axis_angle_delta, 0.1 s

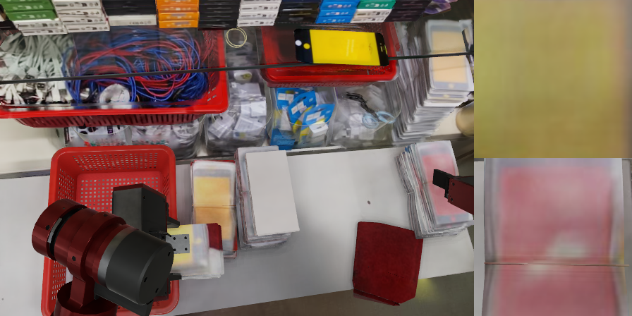R 502 -315 128, 52 0 -85, 0 -100 0, 78. L 426 228 120, -3 -33 -94, -100 4 1, 73. Camera 367 208 781, 29 -15 -94, -12 -99 12

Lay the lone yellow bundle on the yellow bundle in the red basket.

right position: 0.0 0.0 0.0
left position: -0.3 6.2 0.1; rotation: -0.01 -0.25 0.97 0.6; gripper: 3.3
